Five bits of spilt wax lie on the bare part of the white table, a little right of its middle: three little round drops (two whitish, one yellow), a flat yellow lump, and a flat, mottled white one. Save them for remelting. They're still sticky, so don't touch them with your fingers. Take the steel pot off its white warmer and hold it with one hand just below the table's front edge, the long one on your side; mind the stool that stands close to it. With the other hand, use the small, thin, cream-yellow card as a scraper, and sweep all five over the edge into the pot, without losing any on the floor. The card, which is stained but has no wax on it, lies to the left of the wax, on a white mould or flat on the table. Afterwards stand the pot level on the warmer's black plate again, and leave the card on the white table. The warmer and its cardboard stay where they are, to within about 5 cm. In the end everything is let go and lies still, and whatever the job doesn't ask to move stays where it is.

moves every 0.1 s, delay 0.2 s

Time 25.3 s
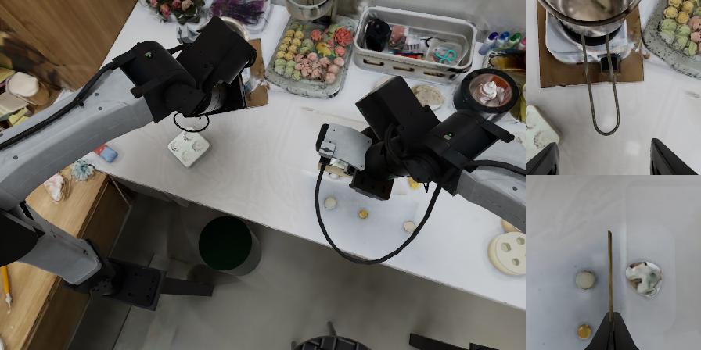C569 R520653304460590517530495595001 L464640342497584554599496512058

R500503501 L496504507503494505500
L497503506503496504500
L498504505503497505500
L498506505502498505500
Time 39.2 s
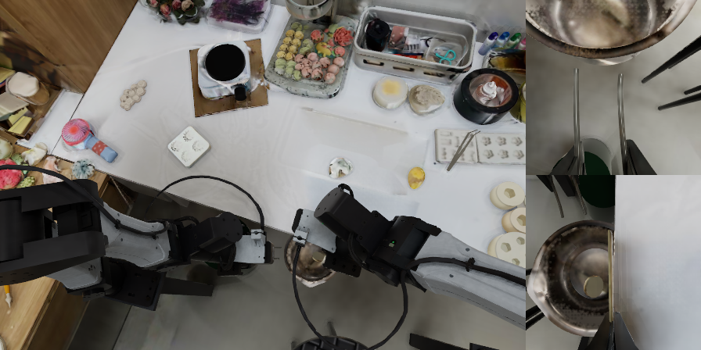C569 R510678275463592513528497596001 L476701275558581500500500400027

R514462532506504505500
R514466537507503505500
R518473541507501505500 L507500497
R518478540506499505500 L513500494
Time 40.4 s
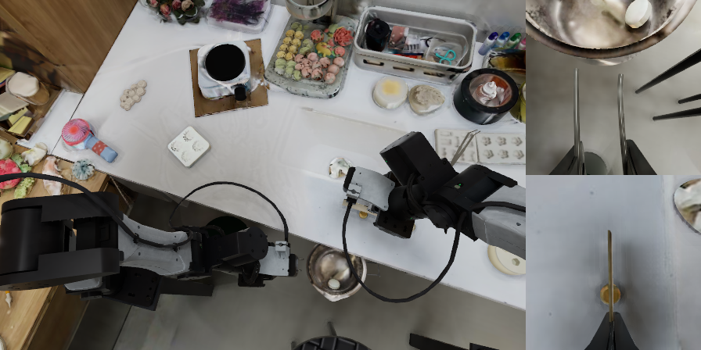C569 R533673293464592513534500594001 L489700268559580497497499400027

R498502517506497503500 L505506503501496502490
R495505514506498503500 L503506504501497502490
R495503514506499503500 L503506503501497502490
R495503513506499502500 L503505503
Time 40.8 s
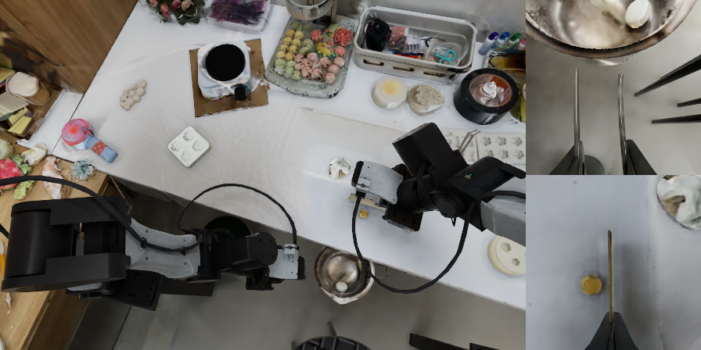C569 R536673295463592513532500595001 L492700267559581497497499400027

R494503513506499502500 L503505503
R494505512505499502500 L502504502
R495506512505500502500 L501503501
R495506511505500502500
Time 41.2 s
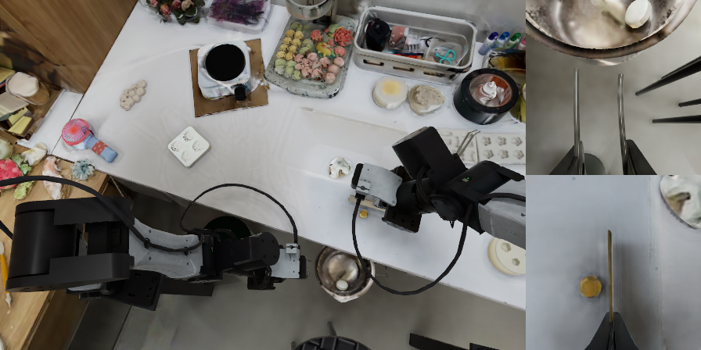C569 R536676295462592513531499595001 L493701268558581499499499400027

R494503512506500502500
R494500512506499502500
R495500511505499502500
R495500512505500502500
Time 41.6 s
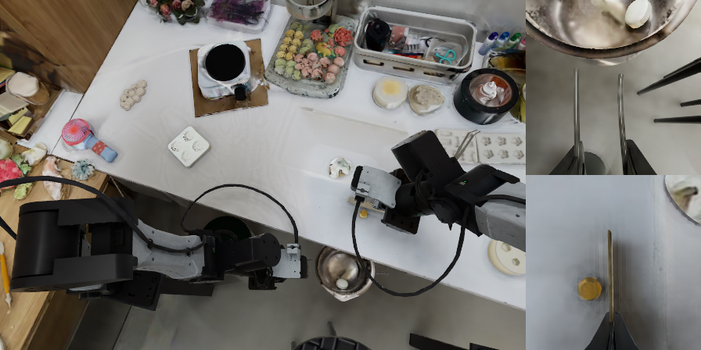C569 R536678295462591514531499595001 L493701268558582500500500400027

R495500511505500501500
R496500511504500501500
R497500510504500501500
R497500509503500501500
R498500508503500500500
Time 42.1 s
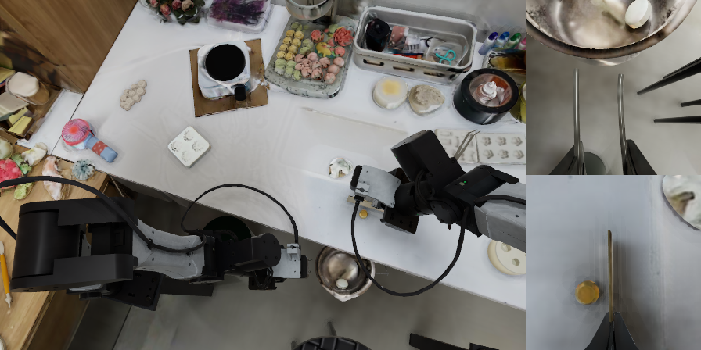C569 R535678296461591515531498595001 L493701268558582500500500400027

R499500506
R500500505
R500500504
R500500504
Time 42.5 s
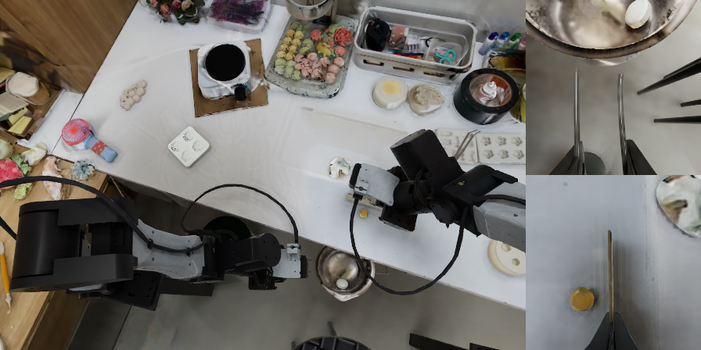C569 R534678297460590516531497595001 L493701268558582500500500400027

R500500503
R500500503
R500500503
R501500502
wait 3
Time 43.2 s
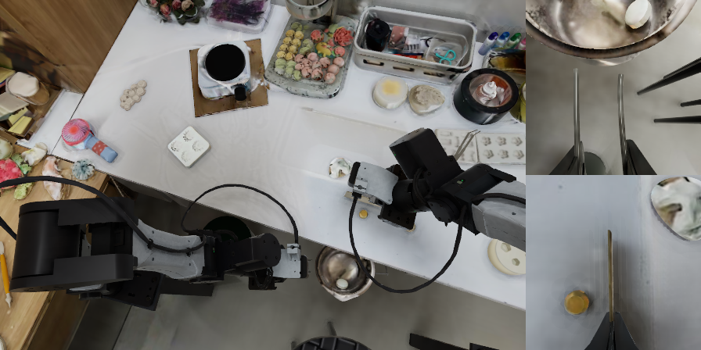C569 R534678298460590517531495595001 L493701268558582500500500400027

R499498493
R497495487
R494495478
R492496469
R491496462
R491496460497502502500
R492496461497503502500
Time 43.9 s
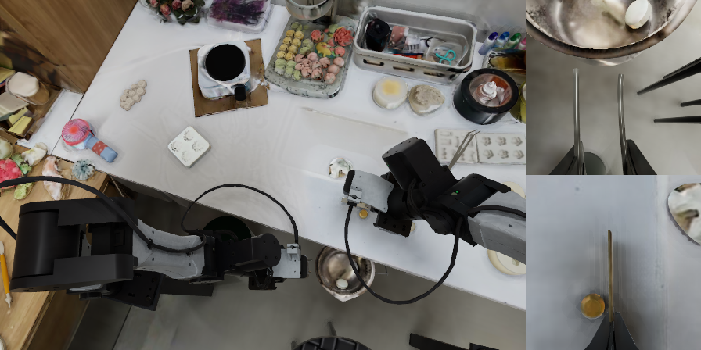C569 R532678295462590519529492595001 L493701268558582500500500400027

R493496462497503502500
R493496462496503502500
R493496463496504502500
R494496464497504502500
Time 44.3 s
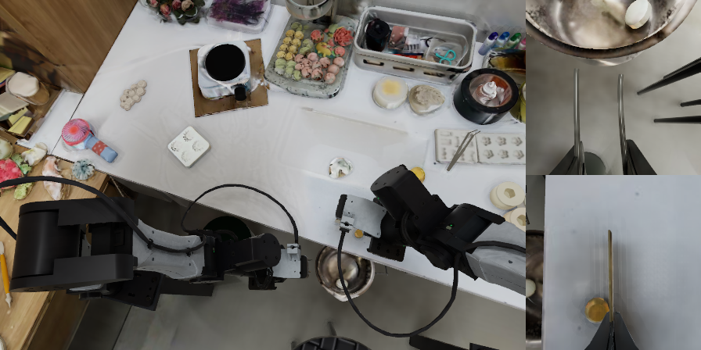C569 R528678283461590519528492596001 L493701268558582500500500400027

R494495464497504502500
R498484474497504501500
R502472484497504501500
R516470501498504502500
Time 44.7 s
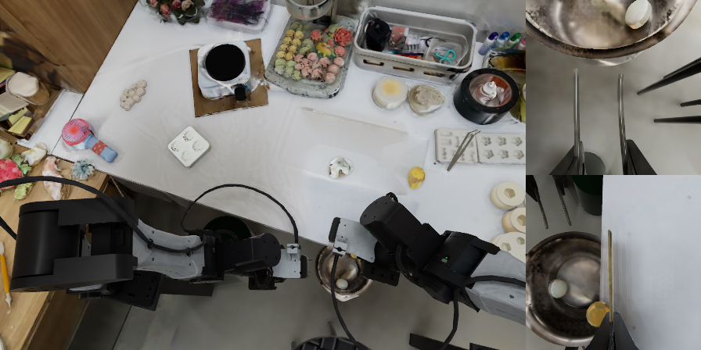C569 R525678273461590518527492596001 L493701268558582500500500400027

R525468515500504503500
R528473520500503504500
R532480521499501503500 L509500497
R530484520499498504500 L517500494
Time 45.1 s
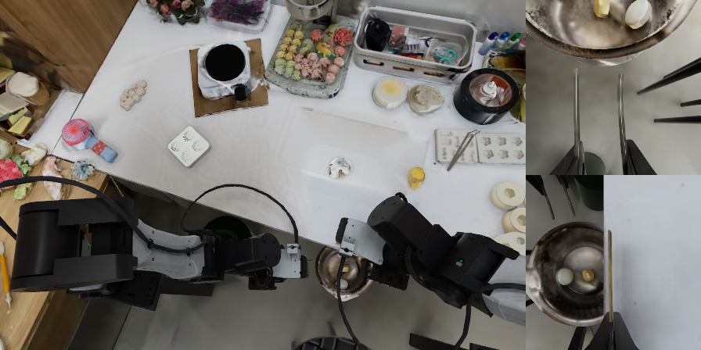C569 R528674273463591518530494595001 L493701268558582500500500400027

R530484521500497504500 L523500492
R530484522501496505500 L527500491
R529484522501495505500 L529502491
R529486522501495505500 L530503491501497502490
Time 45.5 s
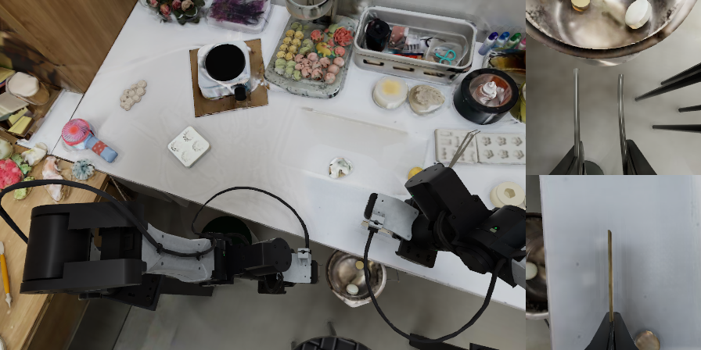C569 R542673283465592518535495594001 L500701265559580498498499400027

R527490519500495504500 L528504491501497503490
R523494514500494504500 L523504493501497503490
R517496509499495504500 L517505496501496504490
R508500502500495504500 L507505501501496504490
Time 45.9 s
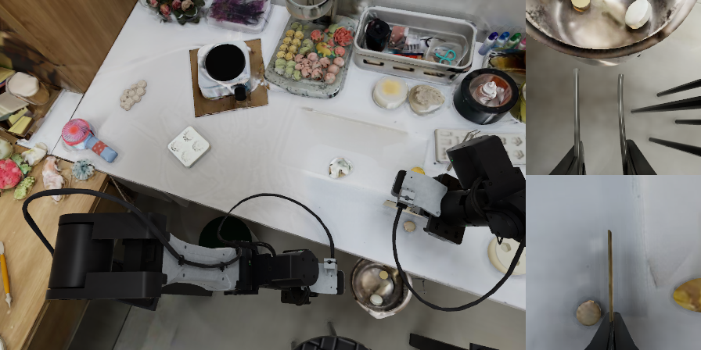C569 R553672292464591519535494594001 L512700261560580497496499400027

R501502498500496504500 L499505504501496504490
R497504496500497504500 L495505505501497503490
R497503495500498504500 L496504505501497502490
R497504493499499504500 L497503505501497502490
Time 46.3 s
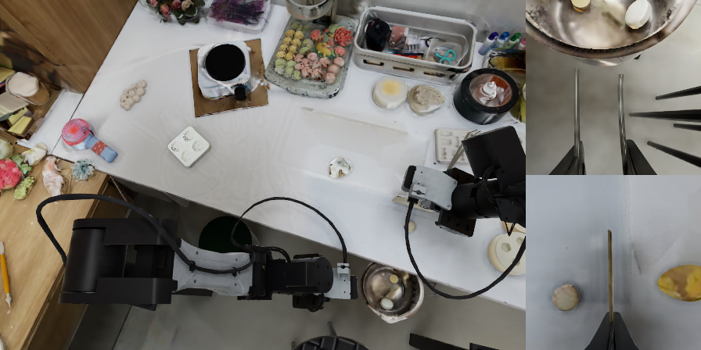C569 R557673294464592518532494595001 L516701259560580497497499400027

R497503493500500504500 L497503505501497502490
R496504493500500505500 L497503505501498502490
R496505493499500504500 L498502504
R496504494499500504500 L499501502
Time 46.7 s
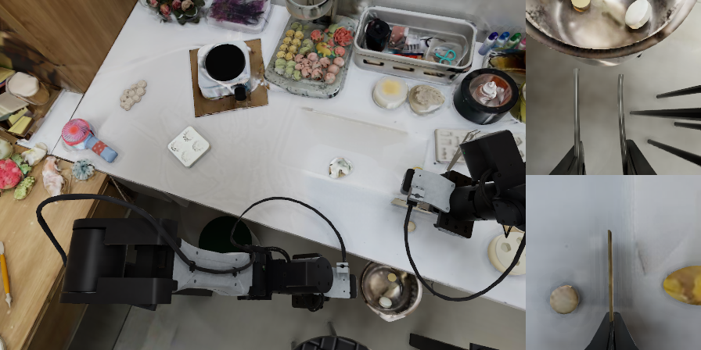C569 R557676293464592518531494595001 L515701260558581498498499400027

R495502495499500504500
R497502493499500504500
R498501492498500503500
R498501491497500503500
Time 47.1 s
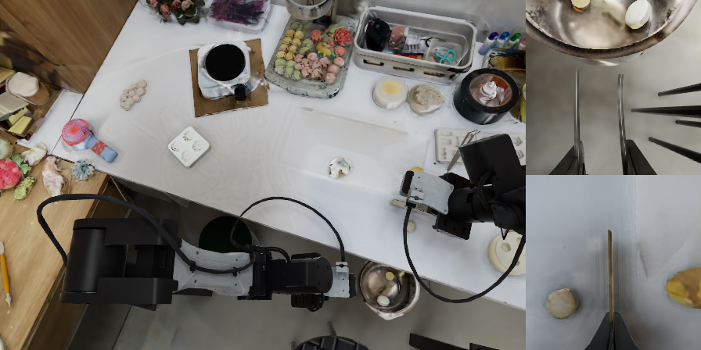C569 R557678294463591519531493595001 L514702260558582499499499400027

R499501491497500503500
R499501491497500503500
R499501491497500502500
R499501491497500502500
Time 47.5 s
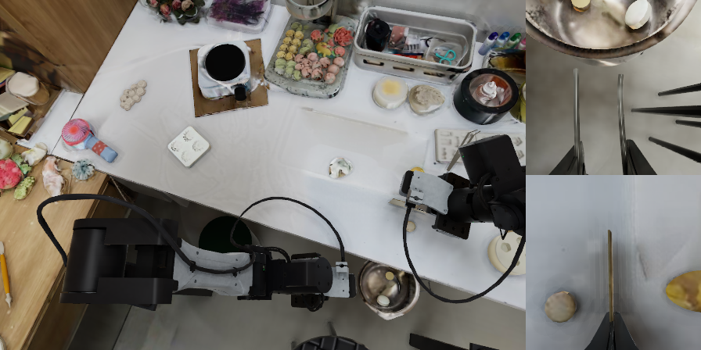C569 R556678294462590519530492595001 L514702260557582499499499400027

R499501491497500502500
R498498485497500502500
R496496478497500502500
R493496469497500502500
R489496463496501502500
